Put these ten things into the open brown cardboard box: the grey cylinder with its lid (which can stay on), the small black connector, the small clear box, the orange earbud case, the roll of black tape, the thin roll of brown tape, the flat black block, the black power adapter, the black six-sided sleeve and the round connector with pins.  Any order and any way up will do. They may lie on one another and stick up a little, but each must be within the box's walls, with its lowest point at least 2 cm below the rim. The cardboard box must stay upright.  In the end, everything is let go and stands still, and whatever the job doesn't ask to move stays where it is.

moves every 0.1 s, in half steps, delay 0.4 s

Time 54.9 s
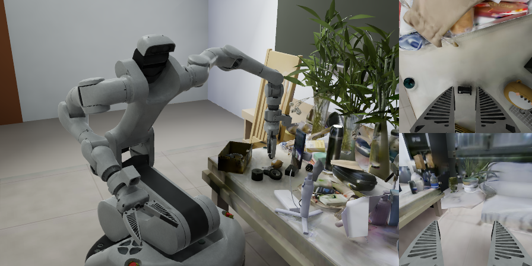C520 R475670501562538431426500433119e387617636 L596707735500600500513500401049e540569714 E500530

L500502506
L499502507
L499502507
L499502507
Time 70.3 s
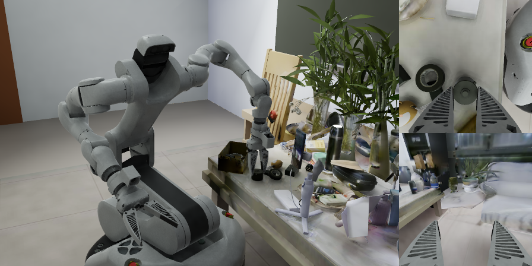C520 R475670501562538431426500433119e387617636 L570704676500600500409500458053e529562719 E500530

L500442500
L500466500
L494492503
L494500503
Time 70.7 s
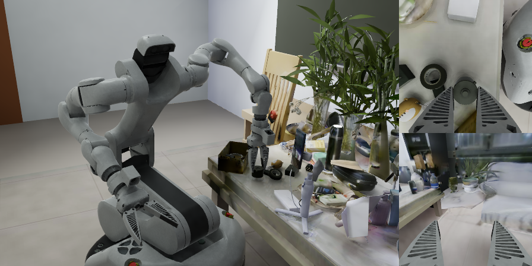C520 R475670501562538431426500433119e387617636 L570697676500600501409501458053e527560719 E500530

L496500502
L496500502
hold
hold
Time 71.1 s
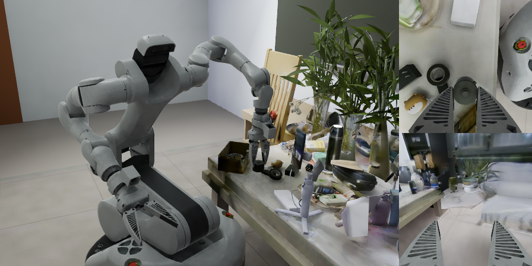C520 R475670501562538431426500433119e387617636 L570693676500600501409501458053e525557719 E500530

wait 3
L489462517500486500500
L480422536501472501500
L484426556500464500500
L485450563499462499500e428458501
L487468567500460497500e435454494
L487478575501460496500
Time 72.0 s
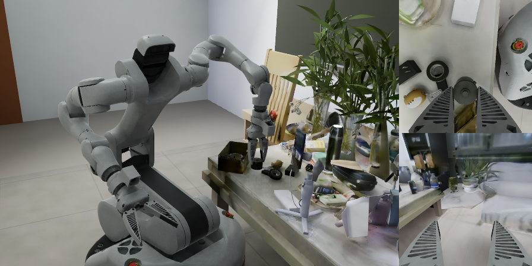C520 R475670501562538431426500433119e387617636 L568685679499600501413500450053e520555720 E500530

L485488576500462497500
L482494573500462497500e449472491
L489496547500476497500e474468487
L488496551503476497500
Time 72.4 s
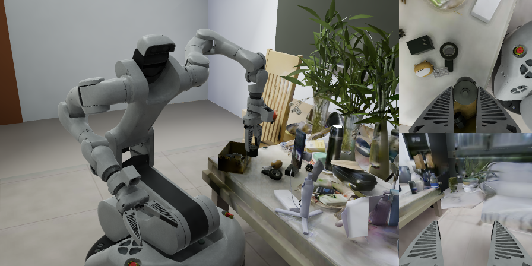C520 R475670501562538431426500433119e387617636 L563678692499600501430500429053e507549720 E500530

L481500562501470499500
L488500551501478499500
L489498547500480497500e477490492
L484500556499474499500e474488493
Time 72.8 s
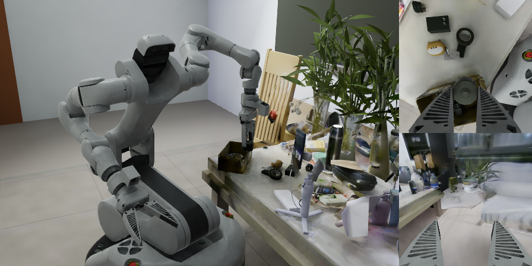C520 R475670501562538431426500433119e387617636 L559677702499600500445500416053e498545719 E500530

L491500557500476497500
L497504541500482497500
L504516523500492497500
L509528511
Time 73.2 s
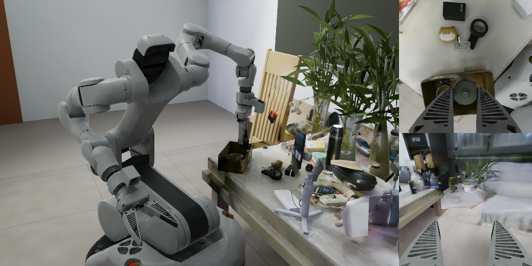C520 R475670501562538431426500433119e387617636 L555678713499600500461500408053e494544718 E500530

L510530507
L510526504
L511522502
L513522504
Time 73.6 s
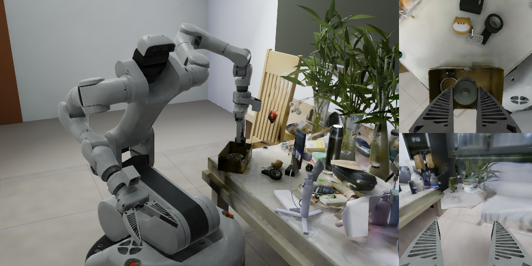C520 R475670501562538431426500433119e387617636 L553680718499600500468499405053e492545719 E500530

L512524505
L512524505
L511524502
L511524502
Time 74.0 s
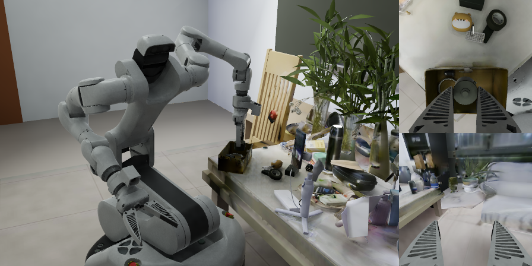C520 R475670501562538431426500433119e387617636 L553685718499600500468499405053e493548720 E500530

L514524502
L516524504
L517524502
L517524502
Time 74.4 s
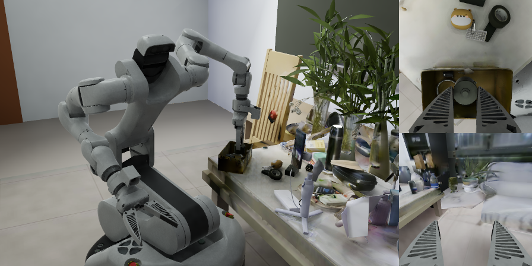C520 R475670501562538431426500433119e387617636 L553690718499600499468499405053e494551722 E500530

L516524501e516508504
L516524501e516508504
L513520501
L511518500
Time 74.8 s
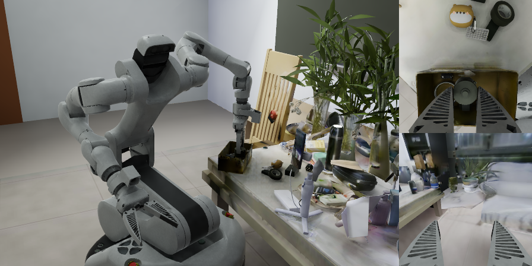C520 R475670501562538431426500433119e387617636 L553695718499600500468499405053e496554723 E500530

L513516501
L513508501
L511508502
L509510502
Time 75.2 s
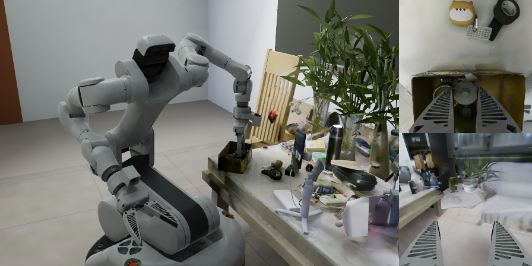C520 R475670501562538431426500433119e387617636 L554699718499600500468500405053e498556724 E500530

L507514504
L507512504
L510508504
L511502502e511500500
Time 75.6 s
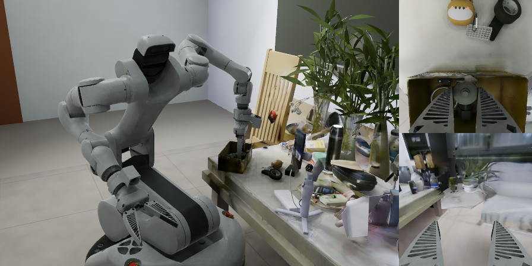C520 R475670501562538431426500433119e387617636 L554700718499600499468499405053e499557724 E500530

L511502502e511498500
L507502504
L504500501
L504500501
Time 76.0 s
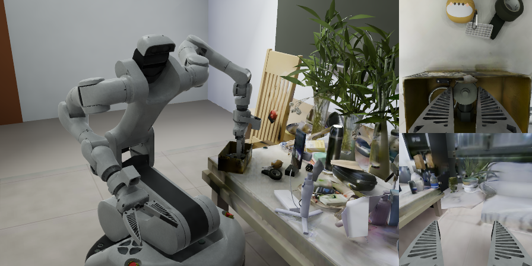C520 R475670501562538431426500433119e387617636 L554702718500600500468500405053e499558724 E500530

L504500501
hold
hold
hold
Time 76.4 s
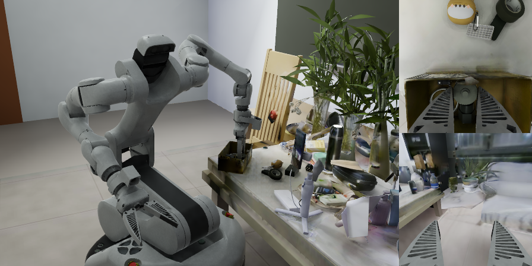C520 R475670501562538431426500433119e387617636 L555702718500600500468500405053e500557724 E500530

L500498500501500501514
L500496500501500501512
L492480500500500503508
L486464501500500506500
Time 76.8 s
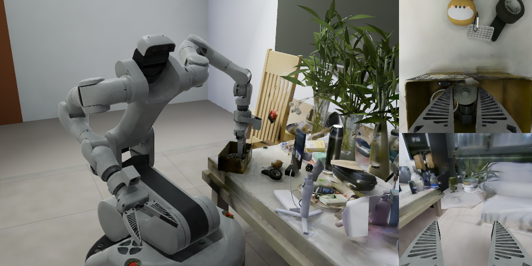C520 R475670501562538431426500433119e387617636 L555702718500600500468500405053e500557724 E500530

L494444492
L506432484500502503500
L523446472500506500500
L535464462500508500500
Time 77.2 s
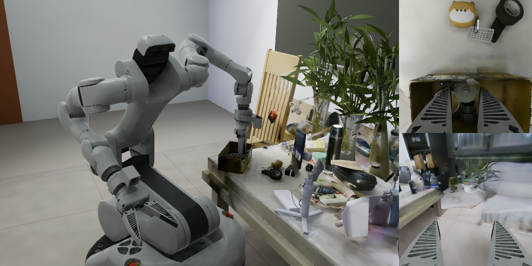C520 R475670501562538431426500433119e387617636 L556698718500600501467500405063e500555723 E500530

L537478463500508500500
L540490463499510501500
L545498457500512503500
L535500462500508503500
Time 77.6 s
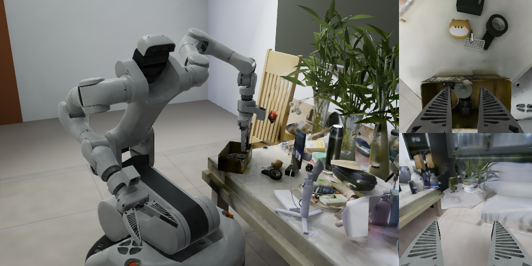C520 R475670501562538431426500433119e387617636 L561687713500600500464500407063e502550721 E500530

L535502462500510500500
L542502457500512500500
L548504451499512501500
L543506453500512503500
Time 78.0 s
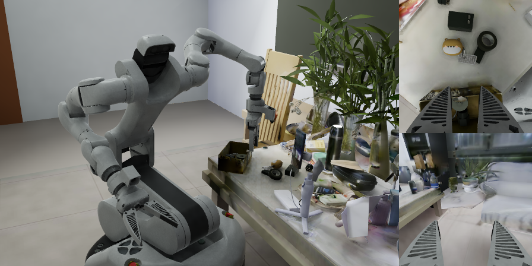C520 R475670501562538431426500433119e387617636 L570686706500600500458500409063e511550720 E500530

L539506457500512503500
L537506458501512501500
L535508465501510501500
L533510465499510501500e539524490
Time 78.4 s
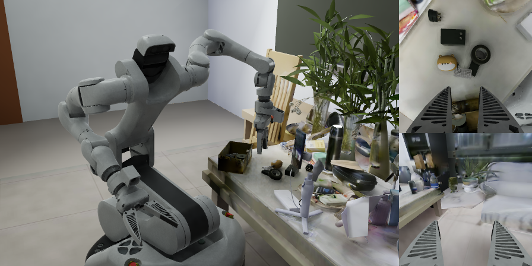C520 R475670501562538431426500433119e387617636 L580686697501600500451501413063e521551718 E500530

L530510468499508501500e535526492
L531508469500506500500
L520506481
L515506484500504500500
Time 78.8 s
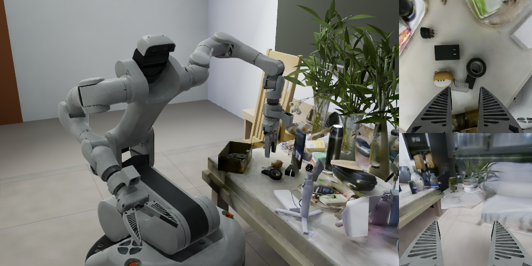C520 R475670501562538431426500433119e387617636 L588688690500600500445500416063e530554716 E500530

L514508485
L514508488500504500500
L511506491
L508508494
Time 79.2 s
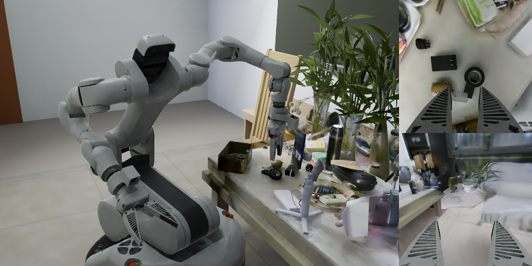C520 R475670501562538431426500433119e387617636 L592689686500600500443500418063e536557714 E500530

L506510497501502501500
L504512498
L501512499e504516501
L501512499500502500500e503516503
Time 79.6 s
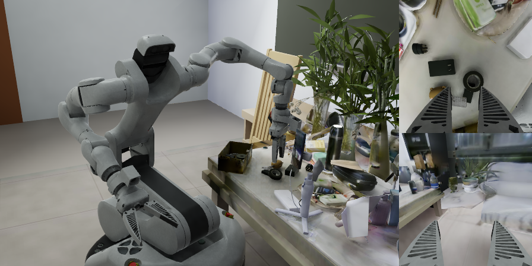C520 R475670501562538431426500433119e387617636 L594690683500600499442500419063e538558713 E500530

L506504497
L504500498
hold
hold
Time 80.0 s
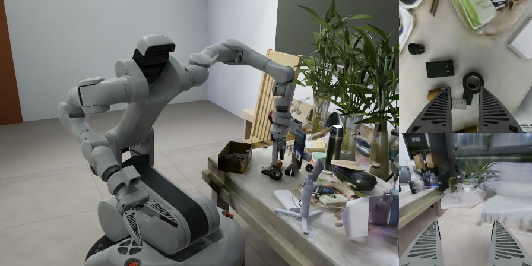C520 R475670501562538431426500433119e387617636 L595693683499600500441500419063e540560712 E500530

hold
L506512497501502499473
L508528494500502497473
L510534495500500497488
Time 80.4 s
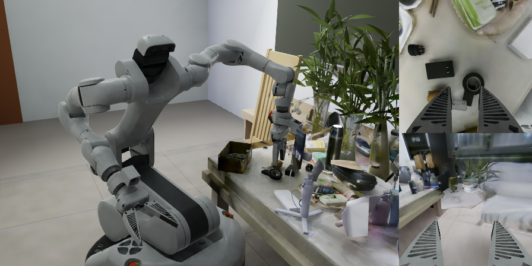C520 R475670501562538431426500433119e387617636 L595693683499600500441500420063e540561712 E500530

L508530497
L504516498
L503514497
L501516499
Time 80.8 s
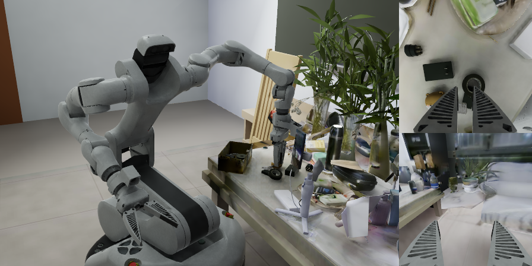C520 R475670501562538431426500433119e387617636 L595698683500600500440500420035e541562711 E500530

L501516499e500516503
L503510500e499516504
L504506498
L500510503
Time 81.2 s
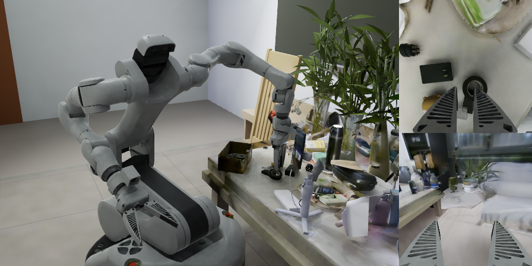C520 R475670501562538431426500433119e387617636 L595701682500600500440500420036e542564711 E500530

L499512504
L501510501
L501506501501500501500
L503504500
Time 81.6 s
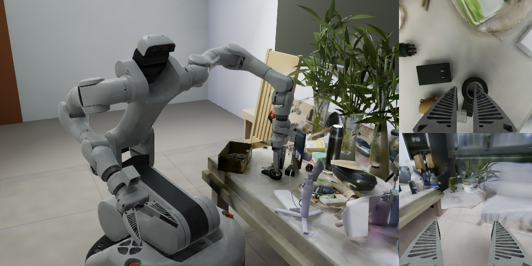C520 R475670501562538431426500433119e387617636 L595704683500600500440500420036e543565711 E500530

hold
hold
L497500503
L497500503
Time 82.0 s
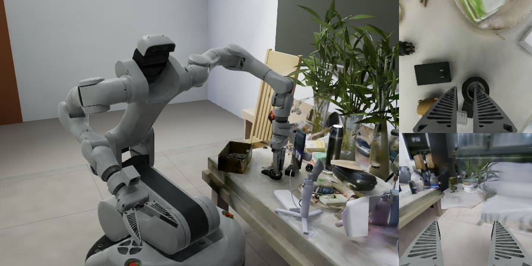C520 R475670501562538431426500433119e387617636 L595705683500600500440500420036e543566711 E500530

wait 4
L499500501500500500495
L500500500500500500495
L500500500500500500492
L500500500500500500492
L500500500500500500492
L500500500500500500492
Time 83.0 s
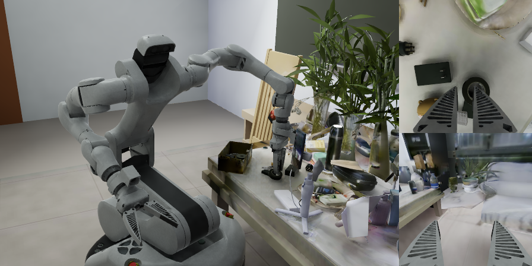C520 R475670501562538431426500433119e387617636 L595705683500600501440501420031e544566711 E500530

L500500500500500500492
L500500500500500500492
L500500500500500500494
L500500500500500500495
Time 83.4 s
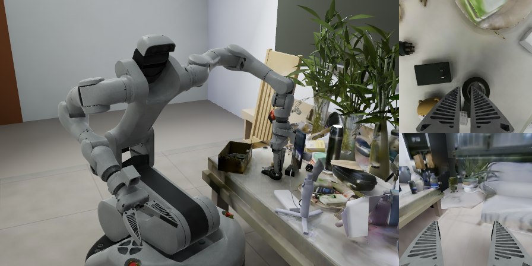C520 R475670501562538431426500433119e387617636 L595705683500600501440501420018e544566711 E500530

L500500500500500500495
L494480503500500500506
L490458505501500501500
L493446502
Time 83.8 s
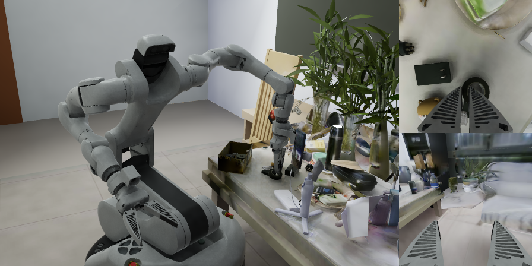C520 R475670501562538431426500433119e387617636 L595705683500600501440501420015e543566711 E500530

L501442499499500499500
L501466499
L497490500
L498500496
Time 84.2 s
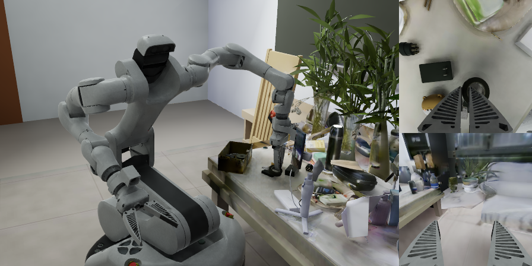C520 R475670501562538431426500433119e387617636 L595698683500600501440501420015e541564712 E500530

L498500496
hold
hold
hold
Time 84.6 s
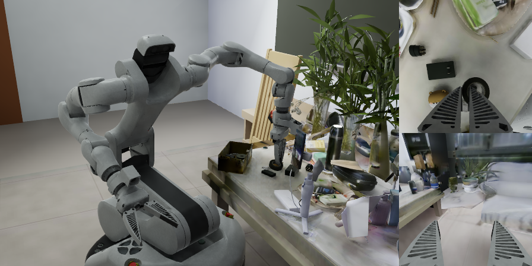C520 R475670501562538431426500433119e387617636 L595694683501600501440501420015e537561714 E500530

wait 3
L484468518499514501500
L466438537499530501500
L458444557500536500500
L457466561499536499500
L460478561497536497500
L459482562498538496500e423464513
L460486561498538496500e423484516
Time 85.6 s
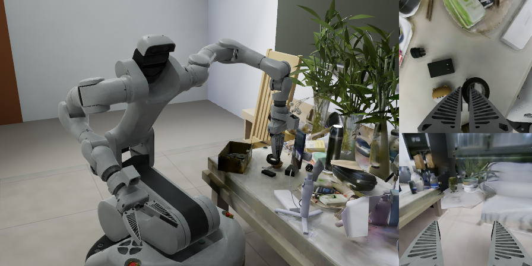C520 R475670501562538431426500433119e388617636 L590685688500600499427499431015e531556716 E500530

L465486550496538496500
L468488549496538496500
L465492555497538497500e431506513
L463494558497538497500e429524518
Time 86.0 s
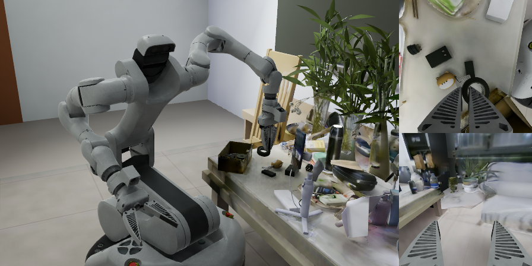C520 R475670501562538431426500433119e388617636 L582682700501600497412499453015e517547717 E500530

L469494551496538496500
L464494554497538494500
L458496560497538494500e440524509
L458498560498536496500e445530509
